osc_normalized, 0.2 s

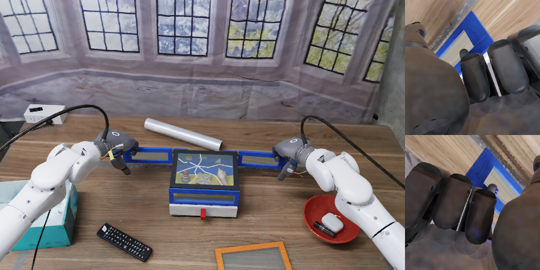R 655 -235 120, 17 -9 -98, -99 1 -17, 54, tips -55 -129 238, -51 -196 238, -17 -140 136, 2 -141 135, 18 -144 125. L 669 235 121, 18 7 -98, 98 -6 18, 54, tips -66 133 229, -64 198 229, -28 144 137, -6 148 132, 11 152 128. Camera -40 31 918, 72 -2 -69, 0 -100 3

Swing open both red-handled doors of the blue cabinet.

[0.036, -0.007, 0.001, 0.001, 0.001, -0.009, -0.21, 0.000, 0.000, 0.000, 0.000, 0.000, 0.000, 0.000, 0.000, 0.000, 0.000, 0.000, 0.000, 0.000, 0.000, 0.000, 0.037, 0.003, 0.000, 0.005, 0.009, 0.010, -0.18, 0.000, 0.000, 0.000, 0.000, 0.000, 0.000, 0.000, 0.000, 0.000, 0.000, 0.000, 0.000, 0.000, 0.000, 0.000]
